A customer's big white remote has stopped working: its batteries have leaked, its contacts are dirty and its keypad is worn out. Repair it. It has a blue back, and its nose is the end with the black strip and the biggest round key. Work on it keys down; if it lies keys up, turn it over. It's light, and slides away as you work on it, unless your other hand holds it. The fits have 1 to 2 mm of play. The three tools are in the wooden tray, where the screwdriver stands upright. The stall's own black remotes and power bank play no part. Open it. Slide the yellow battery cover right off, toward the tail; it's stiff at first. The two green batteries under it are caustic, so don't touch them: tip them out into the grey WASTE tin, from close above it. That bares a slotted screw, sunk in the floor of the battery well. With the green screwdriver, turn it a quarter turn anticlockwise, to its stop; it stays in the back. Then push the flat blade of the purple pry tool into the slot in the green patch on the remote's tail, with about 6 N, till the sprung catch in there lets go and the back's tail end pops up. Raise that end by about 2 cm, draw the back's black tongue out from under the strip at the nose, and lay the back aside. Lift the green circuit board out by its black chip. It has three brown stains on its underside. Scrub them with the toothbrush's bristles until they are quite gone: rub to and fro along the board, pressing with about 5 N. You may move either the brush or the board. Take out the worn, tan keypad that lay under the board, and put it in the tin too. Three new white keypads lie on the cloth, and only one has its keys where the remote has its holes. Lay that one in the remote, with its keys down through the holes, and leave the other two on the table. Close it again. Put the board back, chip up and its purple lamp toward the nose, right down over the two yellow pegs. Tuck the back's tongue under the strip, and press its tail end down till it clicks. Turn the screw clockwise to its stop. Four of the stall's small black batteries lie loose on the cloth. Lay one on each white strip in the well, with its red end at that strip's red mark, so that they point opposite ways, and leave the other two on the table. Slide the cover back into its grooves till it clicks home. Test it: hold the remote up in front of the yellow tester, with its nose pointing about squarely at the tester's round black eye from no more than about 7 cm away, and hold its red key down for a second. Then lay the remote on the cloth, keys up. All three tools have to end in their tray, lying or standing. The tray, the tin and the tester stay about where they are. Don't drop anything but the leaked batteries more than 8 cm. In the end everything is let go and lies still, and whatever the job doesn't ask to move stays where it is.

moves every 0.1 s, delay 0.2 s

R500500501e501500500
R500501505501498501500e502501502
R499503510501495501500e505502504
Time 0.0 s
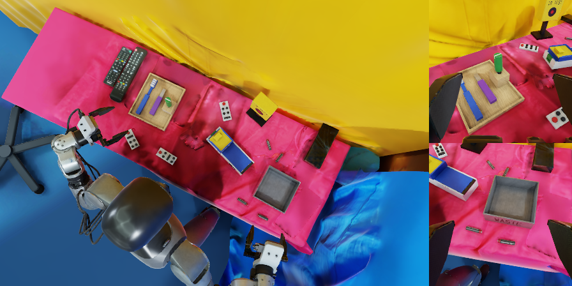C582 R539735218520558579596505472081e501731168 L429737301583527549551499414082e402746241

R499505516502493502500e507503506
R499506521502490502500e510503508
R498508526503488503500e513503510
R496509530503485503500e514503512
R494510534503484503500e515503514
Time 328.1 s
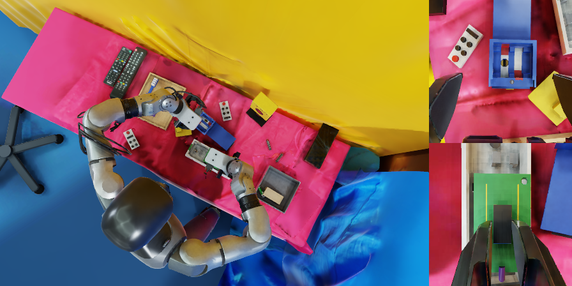C582 R503775272458587526548497588015e529716219 L486764307552584487438526426082e423706294

R497515490492500502490
R500500500500500500490
R500500500500500500490
R500501498
R501501499
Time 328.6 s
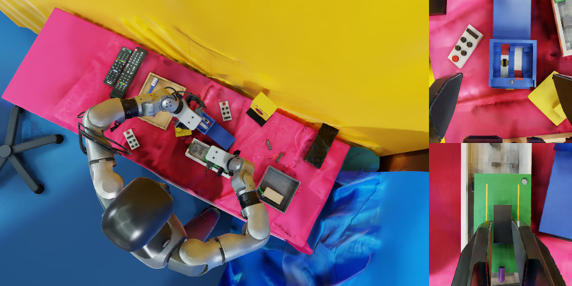C582 R503775272457587523547500588015e528716220 L486764307552584487438526426082e423706294

hold
R500502497497501501490
R500503496495501501490
R500503494494501501490
R499504493493502501490
R499505492492501502490
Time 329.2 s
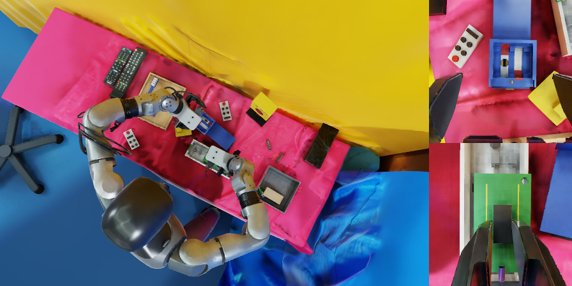C582 R503775272456587521547502588015e528716221 L486764307552584487438526426082e423706294

R499505493493501501490
R499505493495501501490
R499506493496501501490
R499506493496500501490
R499506493496500501490
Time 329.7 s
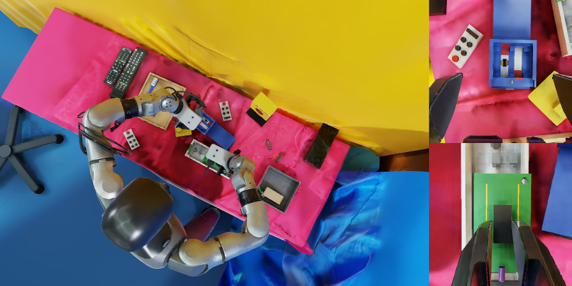C582 R503775272456588519548505588015e528715222 L486764307552584487438526426082e423706294

R499506493496500500490
R499506493497501500490
R499506493497501500490
R499505493497500500490
R499505493496500500490
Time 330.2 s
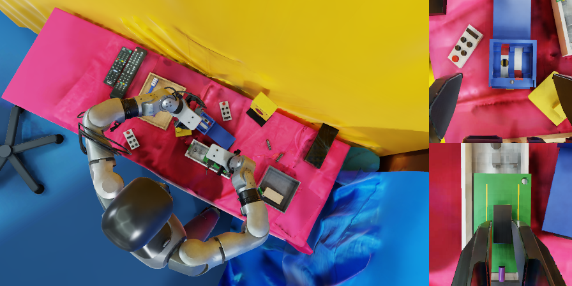C582 R503775272456588518548506588015e527715222 L486764307552584487438526426082e423706294

R499506493496500500490
R499506493496500501490
R499505493497500501490
R499505493497500500490
R499506492496501500490
R500506492496501500490
R499505493497501501490
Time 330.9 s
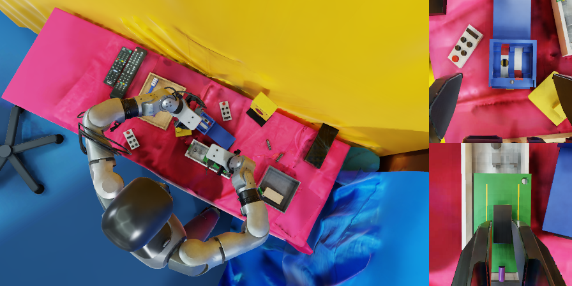C582 R503775272456588518548506588015e527715222 L486764307552584487438526426082e423706294

R499505493497500501490
R499505493497500500490
R500506493496501500490
R500506493496501500490
R500505493496500501490
R499505493497500501490
R499505493497500501490
R500506493496501500490
R500506493496501500490
R499507492498501499490
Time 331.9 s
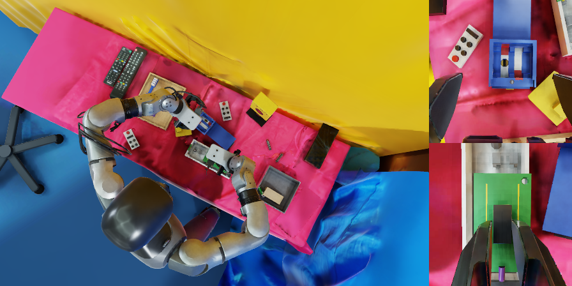C582 R503775272456588518548506588015e528715222 L486764307552584487438526426082e423706294

R498508491500500498490
R497508491501500498490
R497509490500500498490
R497509490499500498490
R497508490
R497508490497500500490
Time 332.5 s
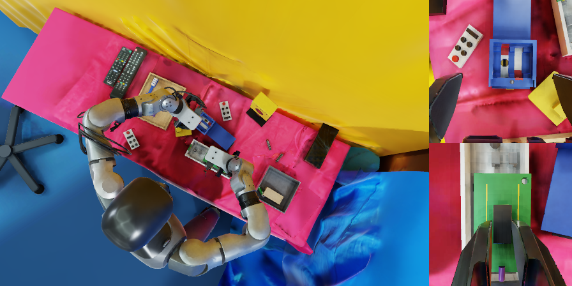C582 R503775272458588523548500588015e528715220 L486764307552584487438526426082e423706294

R498508490496500501490
R498508491496500501490
R499508490495500501490
R499508490495500501490
R499508491495500501490
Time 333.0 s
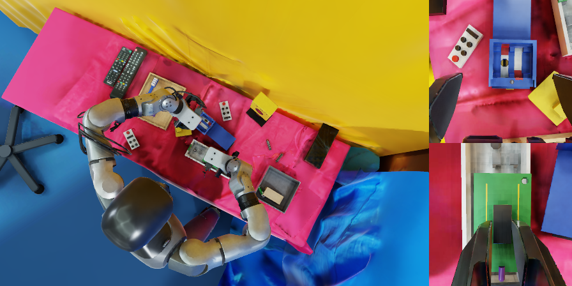C582 R502775272459588524548498588015e528715220 L486764307552584487438526426082e423706294

R499508491495500500490
R499508491496501500490
R499508491496501500490
R498508491496500501490
R498508491496500501490
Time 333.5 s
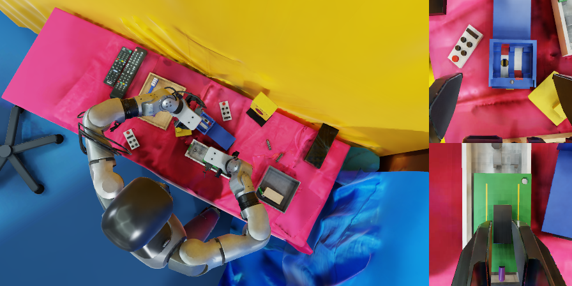C582 R502775272459588524548499588015e528715220 L486764307552584487438526426082e423706294

R498508491496500501490
R499508491496501500490
R499508491495501500490
R499508491496501500490
R498508491496500501490
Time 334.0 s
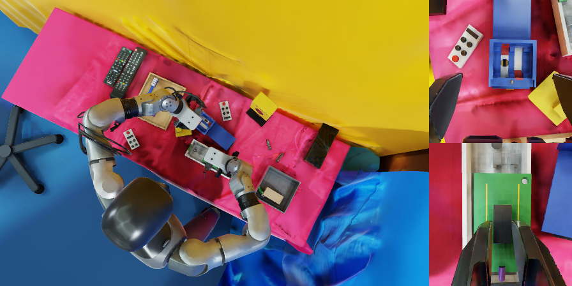C582 R502775272459588524548499588015e528715220 L486764307552584487438526426082e423706294

R498508491496500501490
R499508491496500501490
R499508491495501501490
R499508491495501500490
R499508491495501500490
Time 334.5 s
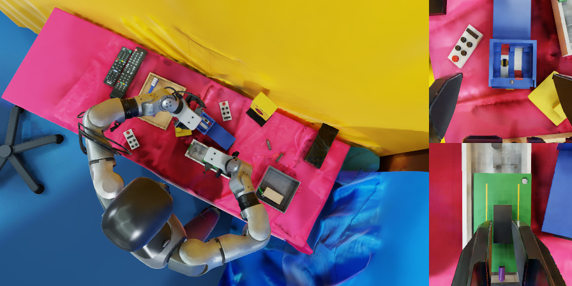C582 R502775272459588524548499588015e528715220 L486764307552584487438526426082e423706294

R499508491496500501490
R499508491496500501490
R498508491496500501490
R499508491496501500490
R499508491496501500490
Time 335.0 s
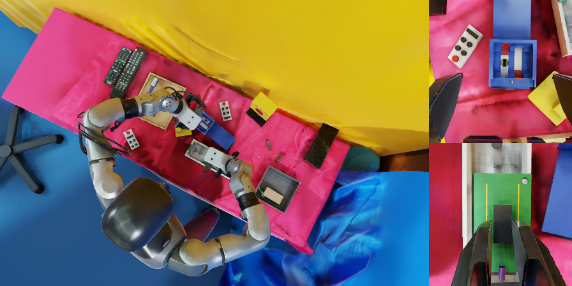C582 R502775272459588524548499588015e528715220 L486764307552584487438526426082e423706294

R499508491496501500490
R499508491496500501490
R498508491496500501490
R499508490495500500490
R500509489494501500490
R499510489494500500490
R499511489495500500490
R499512489495500500490
R499512490495500500490
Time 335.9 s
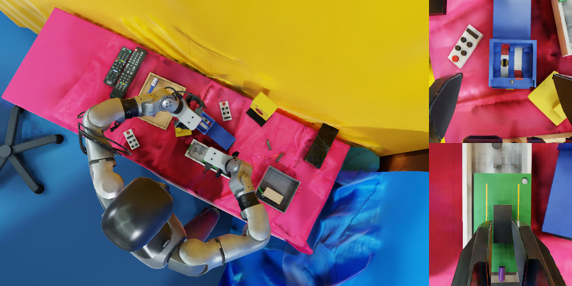C582 R502775272459588524548499588015e528715220 L486764307552584487438526426082e423706294

R500500500500500500490
R500500500
R500500499
R502501498
R501503497
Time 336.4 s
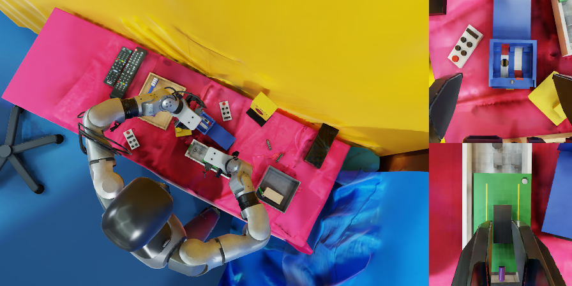C582 R502775272459588524547498588015e528715220 L486764307552584487438526426082e423706294

R501504496498501500490
R501505495
R501506494497502500490
R501507493496502500490
R501507493496502500490
R501507493497501500490
R501506493497501500490
R500506493497501500490
R501507493497501500490
R501507493497501500490
R501506493497501500490
R501507493497502500490
R501507493497502500490
R501507493496501500490
R500506493496501500490
R501506493497501500490
R500506493497501500490
R501506494497501500490
R500506494497501500490
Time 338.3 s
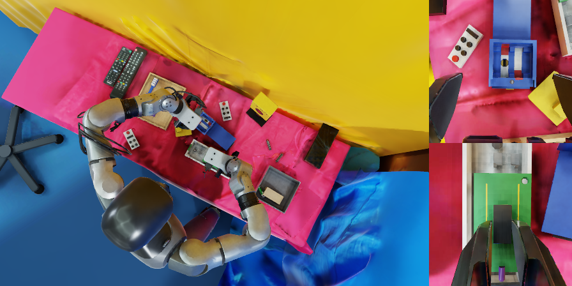C582 R502775272459588524547498588015e528715220 L486764307552584487438526426082e423706294

R500506493497501500490
R501506493497501500490
R501506494497501500490
R501506494496501500490
R501507493496501500490
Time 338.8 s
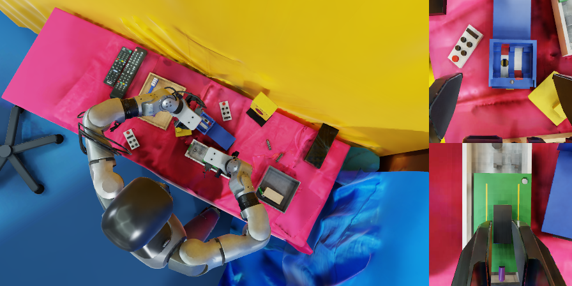C582 R502775272459588524547498588015e528715220 L486764307552584487438526426082e423706294

R500506493496501500490
R499506493497501500490
R500506493497501500490
R500507492
R501508491
